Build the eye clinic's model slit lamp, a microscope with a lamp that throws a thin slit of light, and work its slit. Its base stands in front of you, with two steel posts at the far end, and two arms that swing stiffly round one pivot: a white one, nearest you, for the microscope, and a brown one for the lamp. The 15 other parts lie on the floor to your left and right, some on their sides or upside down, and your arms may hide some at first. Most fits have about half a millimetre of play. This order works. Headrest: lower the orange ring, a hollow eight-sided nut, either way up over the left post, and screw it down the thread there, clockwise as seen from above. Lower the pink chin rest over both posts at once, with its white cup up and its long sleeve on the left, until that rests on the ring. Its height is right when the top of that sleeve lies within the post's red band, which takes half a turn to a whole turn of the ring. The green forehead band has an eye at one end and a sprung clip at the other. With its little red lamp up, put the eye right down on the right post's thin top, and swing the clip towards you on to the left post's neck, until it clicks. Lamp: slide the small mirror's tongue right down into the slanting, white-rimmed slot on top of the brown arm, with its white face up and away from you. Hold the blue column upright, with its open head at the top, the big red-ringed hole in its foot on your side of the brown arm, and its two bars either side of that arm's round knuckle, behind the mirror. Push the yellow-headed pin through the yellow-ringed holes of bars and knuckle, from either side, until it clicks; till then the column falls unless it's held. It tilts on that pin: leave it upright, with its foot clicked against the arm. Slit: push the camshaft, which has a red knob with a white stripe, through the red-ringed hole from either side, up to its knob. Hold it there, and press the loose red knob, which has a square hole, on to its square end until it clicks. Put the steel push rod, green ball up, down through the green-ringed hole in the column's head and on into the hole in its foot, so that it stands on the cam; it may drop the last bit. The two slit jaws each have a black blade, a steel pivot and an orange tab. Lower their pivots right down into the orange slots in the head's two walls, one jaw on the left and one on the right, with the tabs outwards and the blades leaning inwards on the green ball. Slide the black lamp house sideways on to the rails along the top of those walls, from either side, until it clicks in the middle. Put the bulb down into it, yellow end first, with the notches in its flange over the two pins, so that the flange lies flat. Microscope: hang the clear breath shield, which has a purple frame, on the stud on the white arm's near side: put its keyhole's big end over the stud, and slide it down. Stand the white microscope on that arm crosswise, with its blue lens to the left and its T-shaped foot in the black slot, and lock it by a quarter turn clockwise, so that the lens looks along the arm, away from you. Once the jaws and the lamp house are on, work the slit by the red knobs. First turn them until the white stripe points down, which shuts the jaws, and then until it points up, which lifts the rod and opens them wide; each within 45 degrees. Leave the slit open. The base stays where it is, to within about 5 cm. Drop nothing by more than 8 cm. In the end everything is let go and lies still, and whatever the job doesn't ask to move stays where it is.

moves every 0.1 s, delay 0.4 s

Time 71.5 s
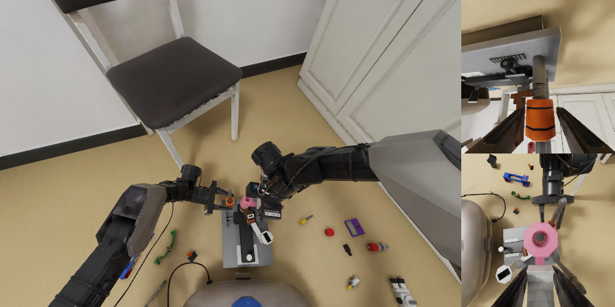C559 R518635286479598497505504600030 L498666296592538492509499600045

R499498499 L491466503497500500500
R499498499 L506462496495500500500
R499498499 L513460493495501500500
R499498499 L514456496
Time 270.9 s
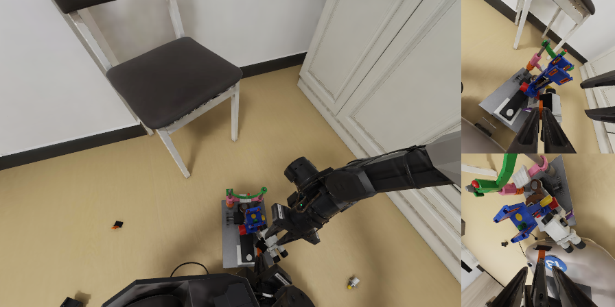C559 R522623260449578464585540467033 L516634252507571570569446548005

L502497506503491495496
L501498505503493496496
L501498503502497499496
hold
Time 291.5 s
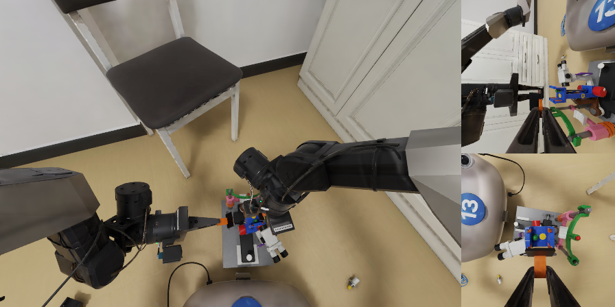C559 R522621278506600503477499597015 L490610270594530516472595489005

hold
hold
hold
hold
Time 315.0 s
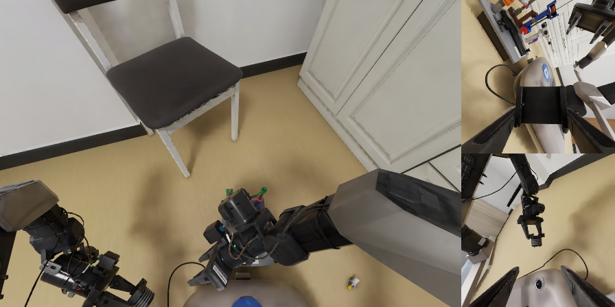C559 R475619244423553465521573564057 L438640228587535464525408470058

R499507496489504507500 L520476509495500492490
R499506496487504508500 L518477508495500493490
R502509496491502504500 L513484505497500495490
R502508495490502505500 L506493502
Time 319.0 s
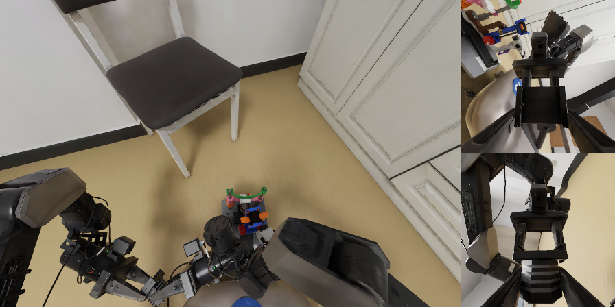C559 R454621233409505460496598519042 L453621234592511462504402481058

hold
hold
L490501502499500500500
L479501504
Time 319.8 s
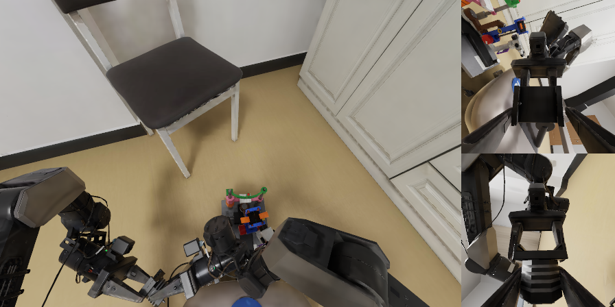C559 R454621233409505460497598519042 L451620235592510461503402481068

R526496526490505491490 L504532499512504505500
R522495522493504493490 L505527499510504504500
R524494523492504493490 L506525502511503504476
R529495524488505491490 L508531506514503506476
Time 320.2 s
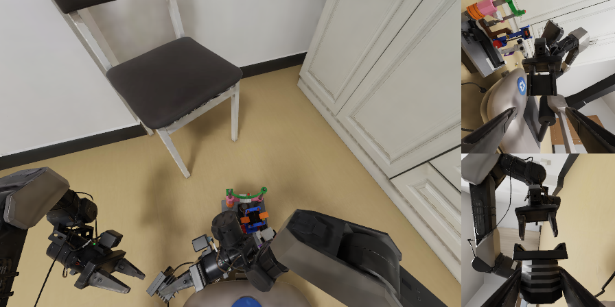C559 R460621236409506459501599513042 L443622238591513462505402479068

R522496519492504494490 L506521505511503504486
R524494520493504494490 L509520507511502502476
R529494518489505491490 L511527511514502503478
R522494515492504493490 L508521507511502503488
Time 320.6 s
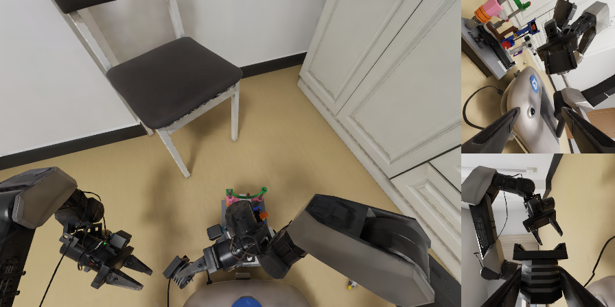C559 R469620242408511462513599498042 L445634238588526461511408463052

R524493517492505494490 L512518508511502502482
R529493517488506492490 L514523514514501502483
R523495513492504494490 L511516512511501501492
R524494514493505494490 L514513513511501500500
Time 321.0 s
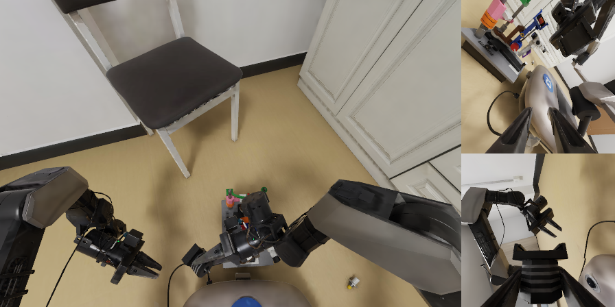C559 R478619248408516464523596484042 L449644241585537463514416447024

R529493514488506491490 L518517518514500500500
R522494510492504494490 L513512513511500499500
R523493514493506494490 L516507513511501498500
R528494513489507492490 L520510520514500498500
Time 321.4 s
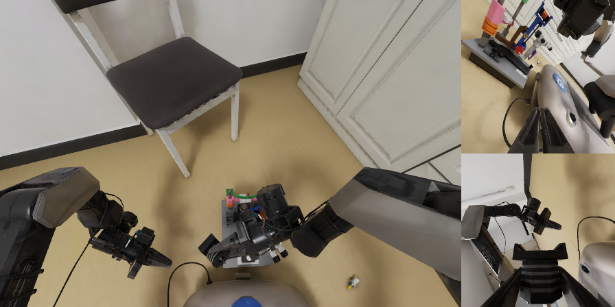C559 R487618252408520467530590470042 L453652246584544469515426434002

R521495510493505494490 L515506515511500498500
R522496513493506493490 L519502514510500497500
R527497512489508491490 L523502520513499496500
R521497509492506494490 L517501515511500497500
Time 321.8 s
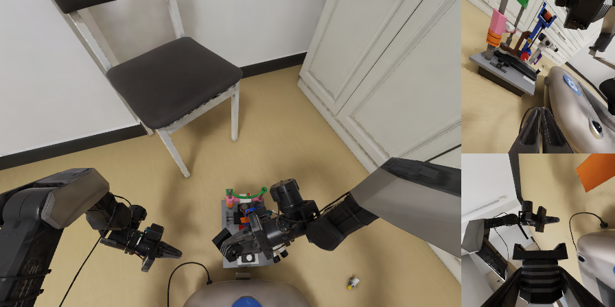C559 R495616255408524469537581455042 L459657253585548477514438423002

R522497512493506494490 L520496512510501496500
R526497512490507492490 L524494518512500495500
R520497510493506493490 L519495515510500496500
R520497514494507493490 L522491512510501495500
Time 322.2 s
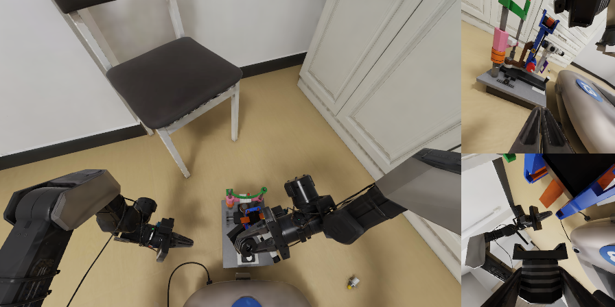C559 R503615258409529472540571442042 L467658260587548486512452413002

R523498514490508492490 L525488514512500493500
R519498512493506494490 L520490512510500494500
R519500515493507494490 L522487509509501494500
R520501516490508493490 L525484511511501493500
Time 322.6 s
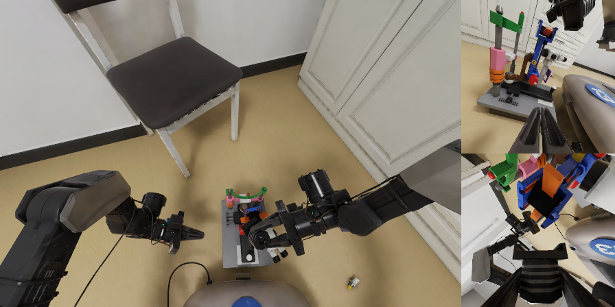C559 R511615261410535475542559431042 L475657266590544492510464407002

R518502514493507494490 L521486509510501494500
R517504515493506494490 L523483506509501493500
R518507515489507493490 L525479507510501492500
R517508514491507494490 L523481505509501493500
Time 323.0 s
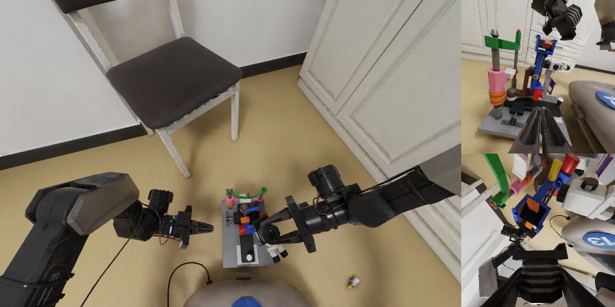C559 R518615264411539477540545420042 L483652271593537498507477403002

R518510517490507494490 L526484501508501493500
R519512519487507493490 L530485501508501493500
R515510517491506495490 L523491499505501495500
R514511517490507495490 L520499496
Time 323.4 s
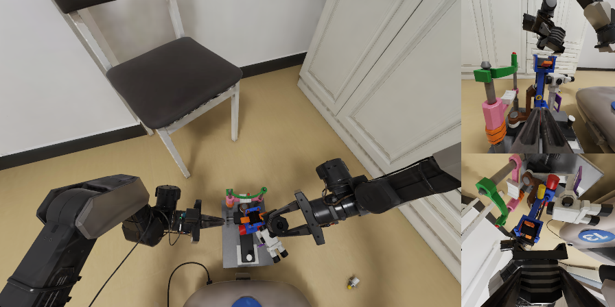C559 R524616269412544479536531412042 L493645275596527502505490401002

R514512517487507494490 L518503499
R512510515491505496490 L514503500500501500500
R501507507496503498490 L508502498
R492504501497502498490 L501502499
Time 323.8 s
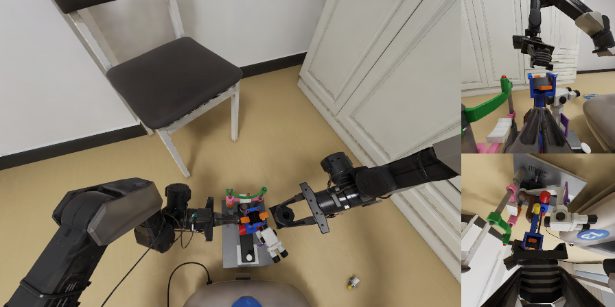C559 R529619275414547480530515406042 L503638275598519503503499400002

R489502499 L499503499
R488500497499500500490 L499503500
R490500497 L499503500
R493501498 L499502500
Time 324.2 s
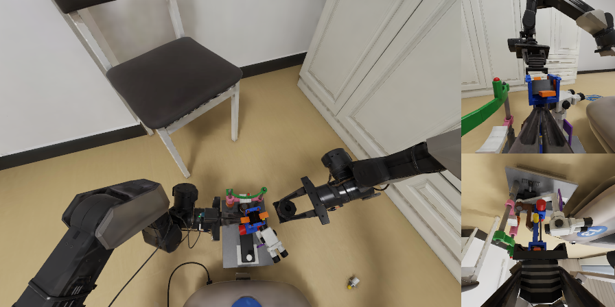C559 R532622279415549480524503403042 L507638276598518502502499400002

R494500498 L499502500
R493499498
R492499498
R495499498
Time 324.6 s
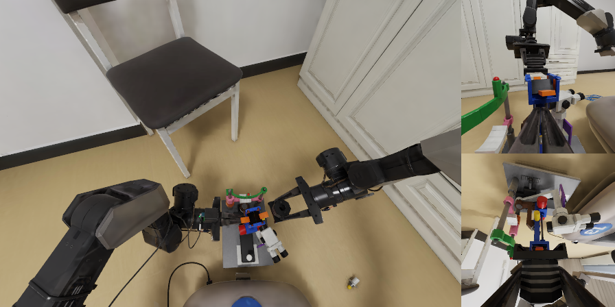C559 R528622279415549480523502403042 L507639275598518502502499400002

R498500498
hold
hold
hold
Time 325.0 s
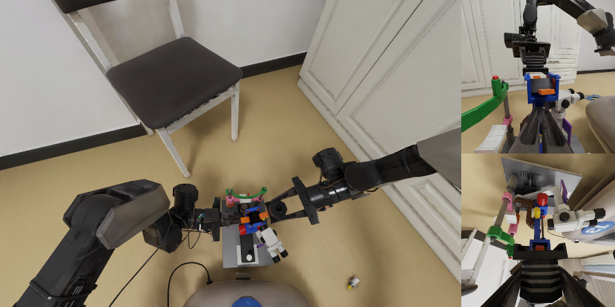C559 R526622279415549480524501403042 L507639275598519502502499400002

R496499498499501501490
R493497497498502502490
R494496497
R496498499
R497499500
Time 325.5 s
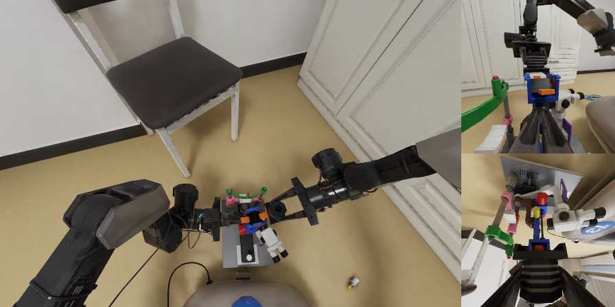C559 R525622278415549480523501403042 L507639275598519502502499400002

R497500499
R496501498500500499490
R496502498
R495501498
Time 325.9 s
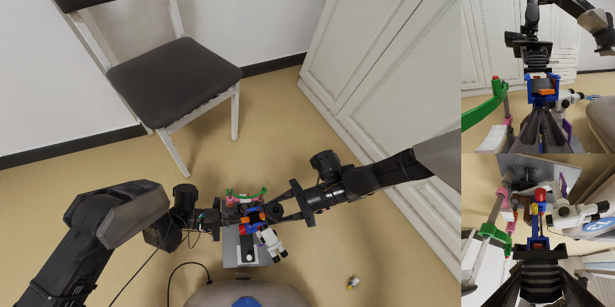C559 R523622278414547480522500402042 L507639275598519502502499400002

R495500498
R496498499
R497499499
R498499499
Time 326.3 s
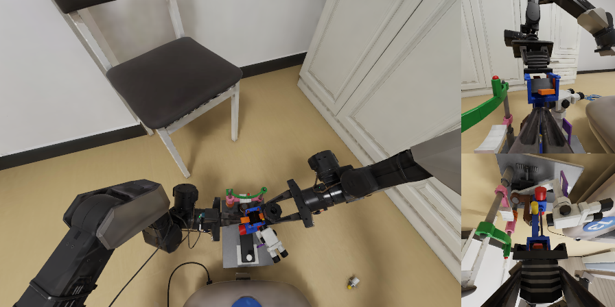C559 R522622277414548481522500402042 L507639275598519502502499400002

R498500499
R498500499
R498500499
R498499499
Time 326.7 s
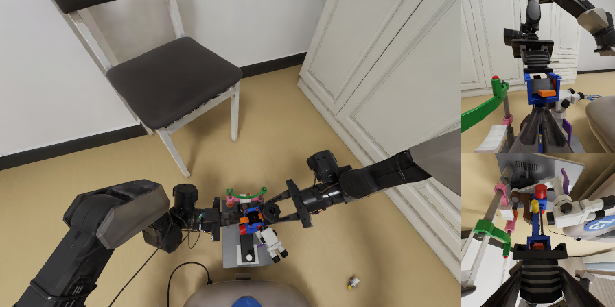C559 R521622277414548481522500402042 L507639275598519502502499400002

R499499499
R499500499
hold
R501497500500500498490
R502494500501500496490
R505494502
R508494505
R510498507501501501490
R508499507
R504501504
R500502501
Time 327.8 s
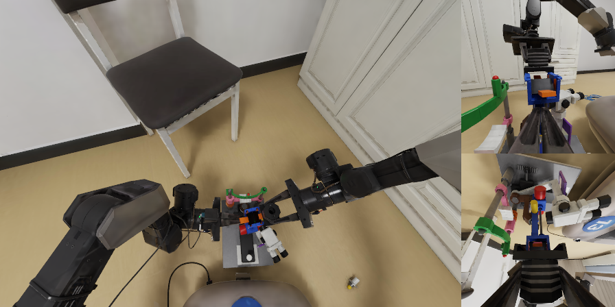C559 R521621276416551480522499403042 L507639275598519502502499400002

R497503500
R499503499
R500502500
hold
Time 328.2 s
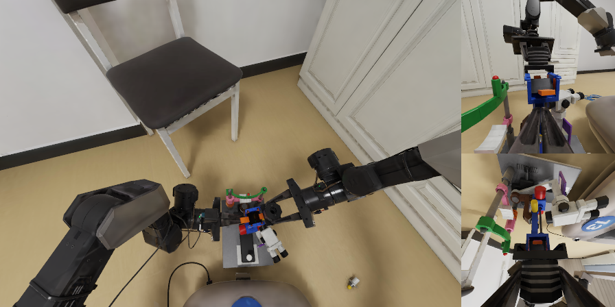C559 R522620277416550480523500403042 L507639275598519502502499400002

hold
R502501500
R502501500
hold
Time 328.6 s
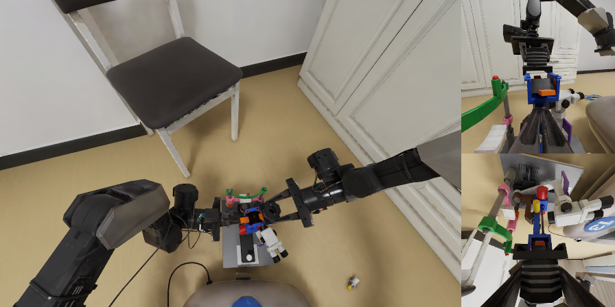C559 R521621277416551482522501402042 L507639275598519502502499400002

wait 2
R503501501499501500490
R505502502499501501490
R504502501
R502502500499501502490
R499501499
R496501498
R495500498500499499490
R496500499
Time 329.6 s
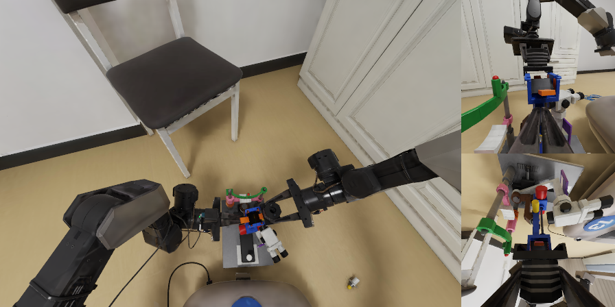C559 R522621277415549481521500402042 L507639275598519502502499400002

R495499500
R496498501
R496498500
R497499500
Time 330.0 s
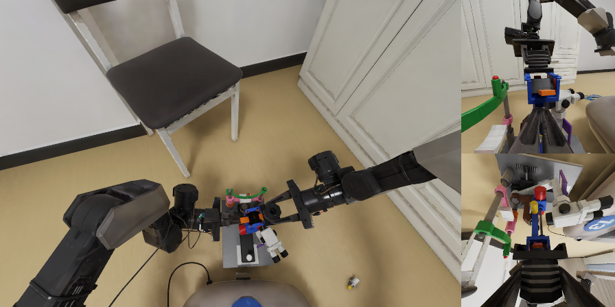C559 R522622277415549482520499402042 L507639275598519502502499400002

R497498500
R497498500
R497499500
R498499500
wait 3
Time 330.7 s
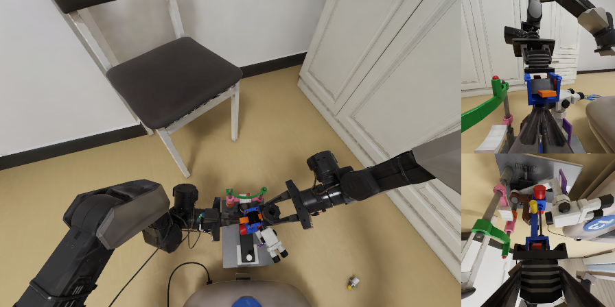C559 R521622276415550482521499402042 L507639275598519502502499400002

hold
R501497503
R504495506501500499490
R505496506
R505497506502500498490
R508499505
R511499504500501499490
R510499504
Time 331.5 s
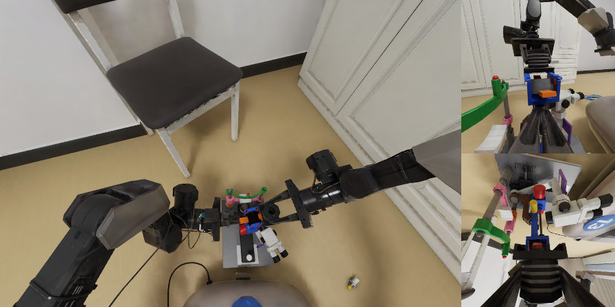C559 R521621277416550481521499402042 L507639275598519502502499400002

R505500503
R501502502
R499504499
R501504500
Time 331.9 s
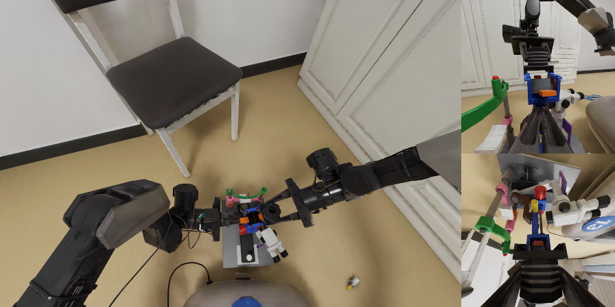C559 R521620277416551480523499403042 L507639275598519502502499400002

R503504499
R503503500
R503502500
R503502500
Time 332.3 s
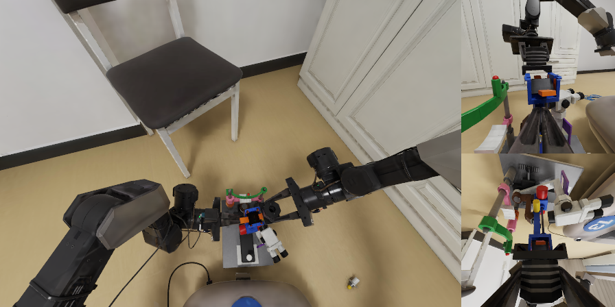C559 R521621278416551481522500402042 L507639275598519502502499400002

R503502500
R503502500
R503502501
R502501501
hold
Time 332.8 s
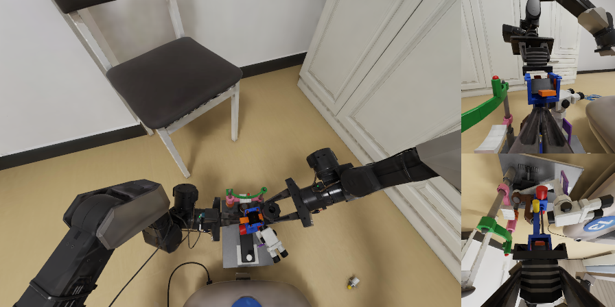C559 R521621277416551481522500402042 L507639275598519502502499400002

R503501501
R505502502499501501490
R504501502
R503501501500501502490
R498501499
R495501497500500500490
R495500498
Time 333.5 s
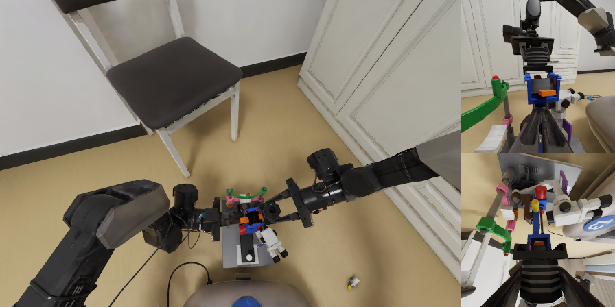C559 R521621277416550481521499402042 L507639275598519502502499400002

R495499499
R494499499
R496499499
R498499499
